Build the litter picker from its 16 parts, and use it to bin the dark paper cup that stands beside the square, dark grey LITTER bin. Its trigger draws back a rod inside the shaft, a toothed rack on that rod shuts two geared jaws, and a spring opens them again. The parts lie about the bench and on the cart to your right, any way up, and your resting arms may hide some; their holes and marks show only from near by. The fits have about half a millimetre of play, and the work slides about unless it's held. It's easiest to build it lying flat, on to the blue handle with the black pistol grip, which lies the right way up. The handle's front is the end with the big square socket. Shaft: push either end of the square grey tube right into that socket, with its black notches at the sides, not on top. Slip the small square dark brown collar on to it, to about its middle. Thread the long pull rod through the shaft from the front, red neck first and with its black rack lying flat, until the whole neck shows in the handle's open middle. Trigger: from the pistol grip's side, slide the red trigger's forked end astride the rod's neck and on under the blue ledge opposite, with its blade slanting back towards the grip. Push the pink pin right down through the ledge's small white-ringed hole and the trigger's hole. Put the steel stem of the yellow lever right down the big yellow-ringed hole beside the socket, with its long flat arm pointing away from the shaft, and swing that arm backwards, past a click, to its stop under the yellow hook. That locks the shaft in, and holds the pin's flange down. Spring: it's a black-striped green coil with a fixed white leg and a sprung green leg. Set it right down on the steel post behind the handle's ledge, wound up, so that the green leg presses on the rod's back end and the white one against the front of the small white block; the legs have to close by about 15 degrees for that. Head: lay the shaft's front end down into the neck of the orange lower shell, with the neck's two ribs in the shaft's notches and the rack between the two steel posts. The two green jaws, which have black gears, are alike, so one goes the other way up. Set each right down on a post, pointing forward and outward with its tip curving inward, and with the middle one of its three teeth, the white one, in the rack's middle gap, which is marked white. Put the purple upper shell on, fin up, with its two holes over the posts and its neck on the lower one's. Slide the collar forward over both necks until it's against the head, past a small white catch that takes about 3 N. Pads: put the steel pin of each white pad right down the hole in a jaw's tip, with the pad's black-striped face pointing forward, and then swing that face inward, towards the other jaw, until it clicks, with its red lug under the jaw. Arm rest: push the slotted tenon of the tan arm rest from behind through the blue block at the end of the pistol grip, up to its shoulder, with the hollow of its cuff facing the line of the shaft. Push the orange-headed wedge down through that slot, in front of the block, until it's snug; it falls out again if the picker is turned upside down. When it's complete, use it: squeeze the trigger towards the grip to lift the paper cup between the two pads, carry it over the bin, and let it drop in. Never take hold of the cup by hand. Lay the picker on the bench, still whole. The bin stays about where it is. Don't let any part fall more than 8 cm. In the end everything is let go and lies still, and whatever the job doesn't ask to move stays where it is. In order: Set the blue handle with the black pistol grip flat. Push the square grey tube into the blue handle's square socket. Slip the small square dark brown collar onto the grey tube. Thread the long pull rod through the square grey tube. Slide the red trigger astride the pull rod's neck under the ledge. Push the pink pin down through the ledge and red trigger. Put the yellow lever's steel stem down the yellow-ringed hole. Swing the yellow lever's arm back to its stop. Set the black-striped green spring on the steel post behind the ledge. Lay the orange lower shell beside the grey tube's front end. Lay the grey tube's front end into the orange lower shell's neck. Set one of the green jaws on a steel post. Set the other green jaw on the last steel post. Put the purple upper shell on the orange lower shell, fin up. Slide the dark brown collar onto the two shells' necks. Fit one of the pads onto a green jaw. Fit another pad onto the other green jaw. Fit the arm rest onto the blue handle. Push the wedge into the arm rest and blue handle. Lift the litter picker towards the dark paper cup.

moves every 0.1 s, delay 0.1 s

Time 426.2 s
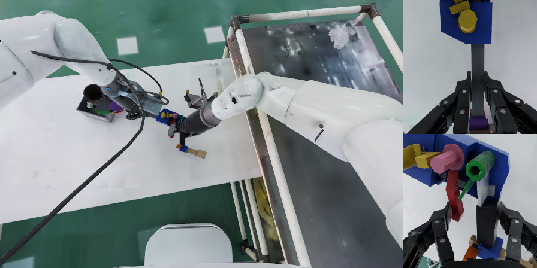C572 R483688311453588503588546508061e565567276 L455679330512599510469513406016e420554277

R495505501 L496509500
R495503501 L496506500
R495502501 L497505500
R495502502 L496505501
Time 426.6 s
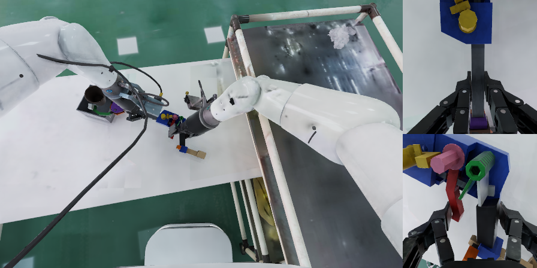C572 R483691311453588503588546508061e563569276 L455682330512599510470513406016e421555277

R496501501 L497504500
R496499501 L497502500
R496498501 L497501500
R496498502 L497501500
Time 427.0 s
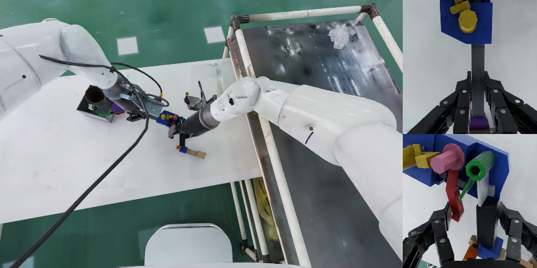C572 R483691311453588503588546508061e562569275 L455683330512599510470513406016e422556277

R496498502 L497501500
R496498502 L497501500
R495498501 L497501500
R496498501 L497501500
R496498501 L497501500
R497498501 L498501500
R497498501 L498501500
R497498501 L498501500
R498499501
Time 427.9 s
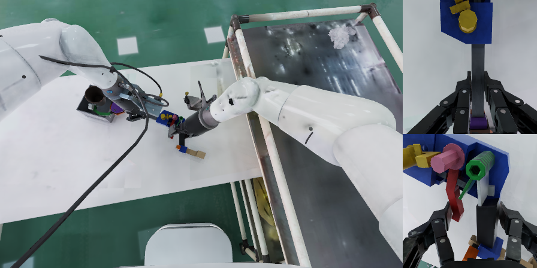C572 R482691311453588503588547507061e562569275 L454683330512599510470513406016e422556277

R499499500
hold
hold
hold
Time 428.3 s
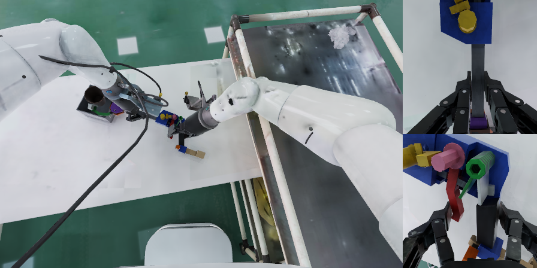C572 R482691311453588503588547507061e562569275 L454683330512599510470513406016e422556277

hold
R500500501501500500514
R500500501
hold
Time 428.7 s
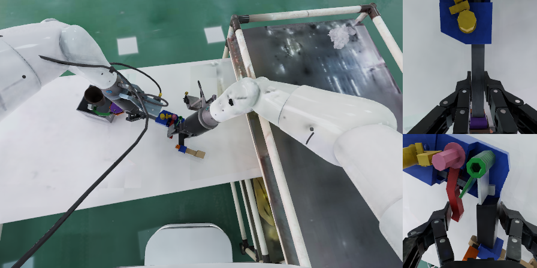C572 R481691311452588503588547508066e562569275 L454683330512599510470513406016e422556277

R504502499500500499493
R504502499500500499490
R503502500500500499492
R502501500
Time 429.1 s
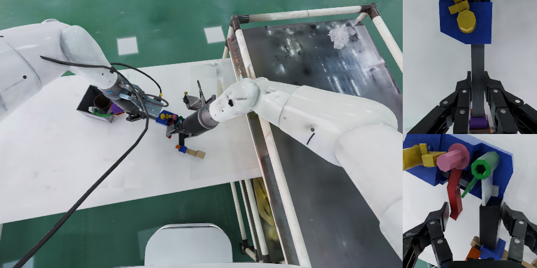C572 R482691311453588504588547508068e563569275 L454683330512599510470513406016e422556277

hold
hold
hold
R499500500500500500516
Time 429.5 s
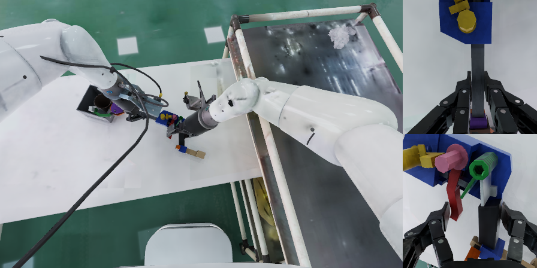C572 R482691311453588504588547508066e562569275 L454683330512599510470513406016e422556277

R498500500500500500516
R497500499500500500526
R498502498499500500517 L497500501
R499502498499500499511 L497500501
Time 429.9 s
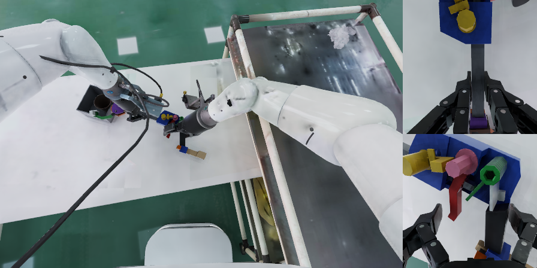C572 R480690312452588504588547508089e562569275 L455683330512599510470513406016e422556277

R498502497 L498500501
R499501496 L498500501
R502502497
R504503498
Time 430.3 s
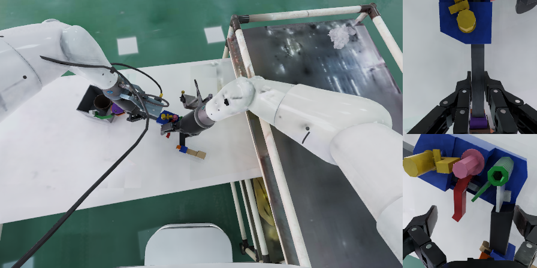C572 R479690312452588504588547507096e560569276 L455683330512599510470513406016e422556277

R504503498
R503502497
R503502497
R502502498
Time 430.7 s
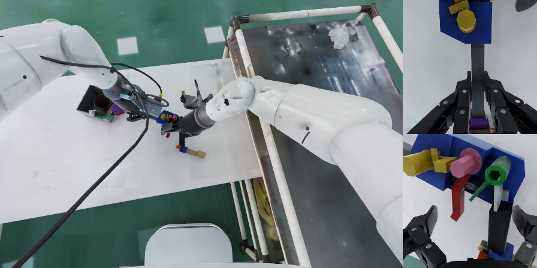C572 R479690312453588504588547507096e560569276 L454683330512599510470513406016e422556277

R502502499
R501501498
hold
hold
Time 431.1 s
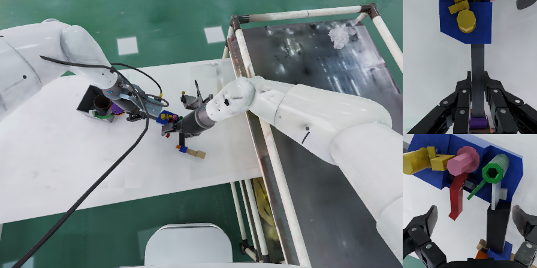C572 R479691311453588503588547507096e560569276 L454683330512599510470513406016e422556277

hold
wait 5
R502495500
R505490500
R512479502
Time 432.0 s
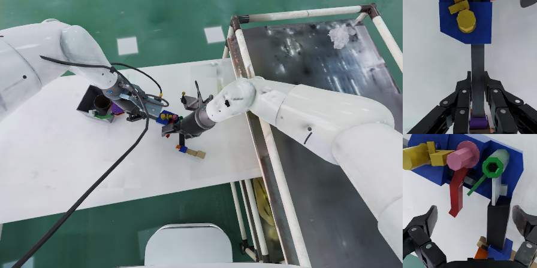C572 R480690310453588503588547507096e562568276 L454683330512599510470513406016e422556277

R518472502 L500499499500499501490
R526470504502498499500 L500497496499496500490
R531472506502496497500 L501494493499495499490
R526480506502497497500 L500495493499495498490
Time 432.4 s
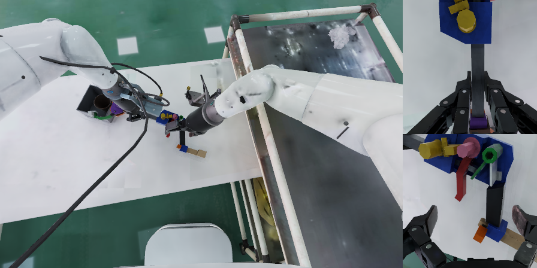C572 R486679310453588502588547509096e572562278 L454682329511599510473513405016e421556277

R526482507502496497500 L500493492498494498490
R531483504502494495500 L501491488497490498490
R536481507503493494500 L503489486497489497490
R522486506502495496500 L502492493498494498490
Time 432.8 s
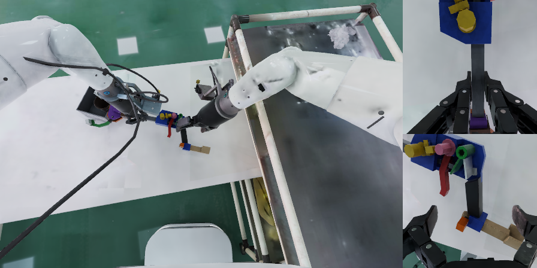C572 R497672311458591501589541517096e579556280 L454679325513599508484510402016e417554275

R524487506502495496500 L499495492498493498490
R528485503502493495500 L503494489497490497490
R535482506502493494500 L504493486497490497490
R525487505502495496500 L502496490498493498490
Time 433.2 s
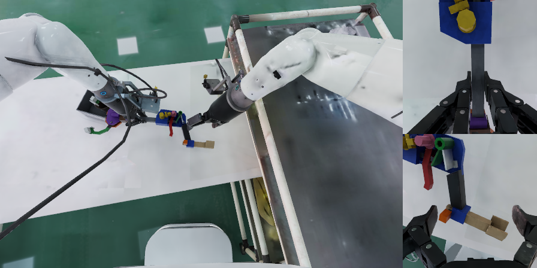C572 R507667312464593500590535526096e583549281 L454676322515599507496508400016e413554274

R524487505502495496500 L501499489497492498490
R529485504501492495500 L501501487496489498490
R533482506502492495500 L503502485496489497490
R527485506502495496500e508490499 L504512484496488497490
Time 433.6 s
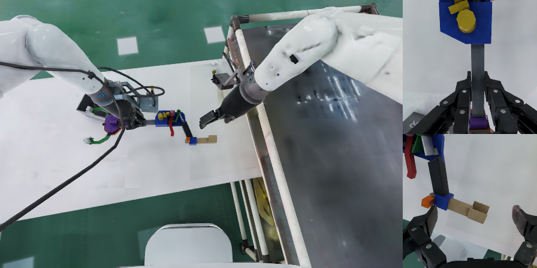C572 R518662314470595499589528536096e586544282 L454676318517598505509504401016e410554272

R522488504501496496500 L503522484496487497490
R512493503500498498500 L502527489498491498490
R503496503 L502524495499495499490
R499498501 L504519498
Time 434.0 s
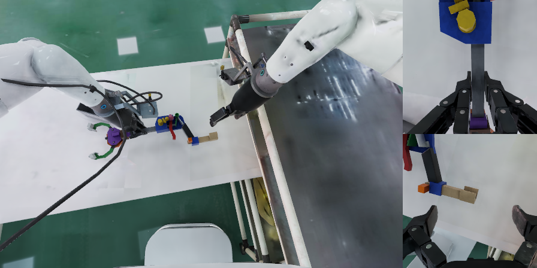C572 R525658315474597499588524540096e588541282 L454684313519598504523499403016e409558269

R499498501 L507515498499498498490
R499498501 L506512497
R498498501 L505508498
R499499501 L506507498
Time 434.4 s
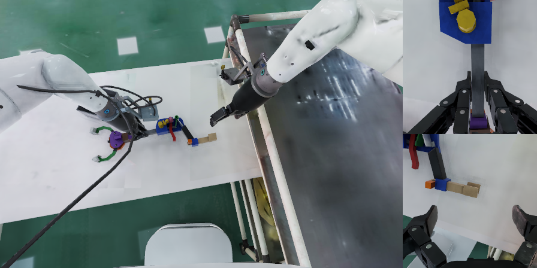C572 R525658315474597499588524540096e588541282 L454690313519598503525498403016e412562268

L506507499500498499490
L506508498
L505508498
L504507499
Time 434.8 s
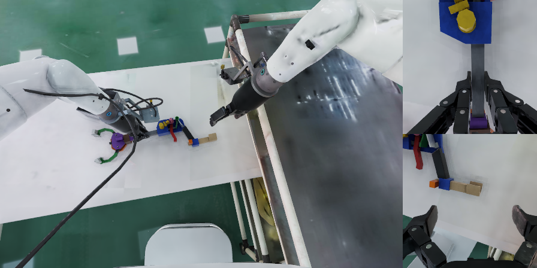C572 R525658315474596499588525540096e588541282 L454693312520598504526498404016e413563267

L504504499
L505501499
L506500499
L506500499
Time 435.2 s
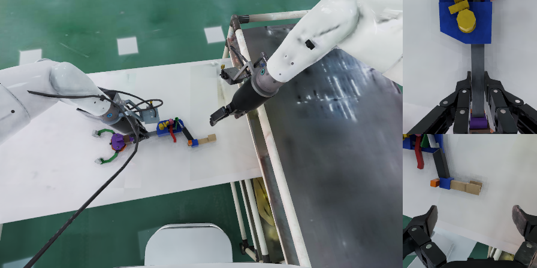C572 R525658315474596499588525540096e588541282 L454694312520598504526499403016e414564267

L506500499
L505500499
L504500499
L503500500
hold
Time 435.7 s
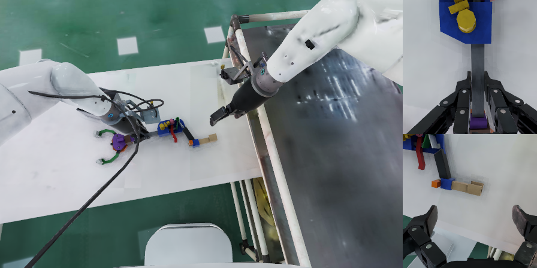C572 R525658315474596499588525540096e588541282 L455694312520598504526498404016e414564267

hold
hold
hold
L499502500
L500505500
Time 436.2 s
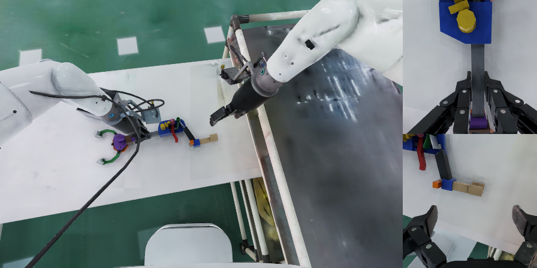C572 R525658315474596499588525540096e588541282 L455694312520598504527498404016e414564267

L501507499
L503507499
L502507500
L502505500
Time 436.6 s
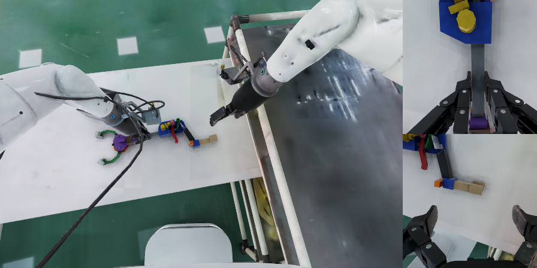C572 R525658315474596499588525540096e588541282 L455697312520598504526498404016e416565267

L502505499
L502506499
L502504499
L501502499
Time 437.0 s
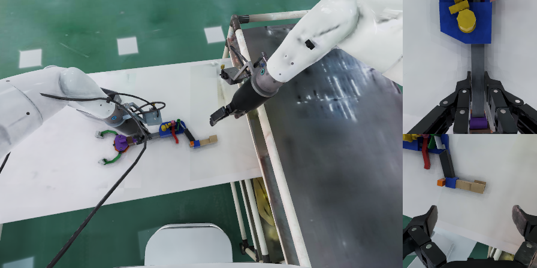C572 R525658315474596499588525540096e588541282 L456699312520598504527498404016e417566267

hold
hold
L501501499500501500516
L501500499500501500516
L500500499500501500514
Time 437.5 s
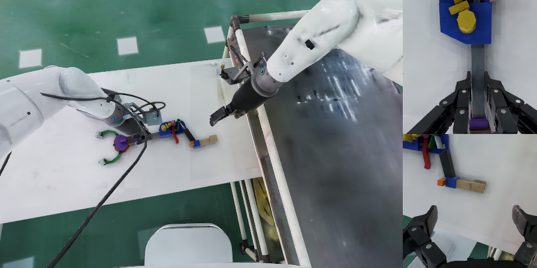C572 R525658315474596499588525540096e588541282 L456699313521598504526498404021e418566268

L498501498499500501505
L498501498
hold
L498500498
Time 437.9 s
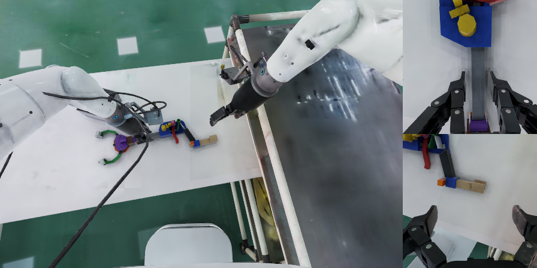C572 R525658315474596499588525540096e588541282 L456699313520598504526498404031e418566268

L498500499
L497500500
L498501500
hold
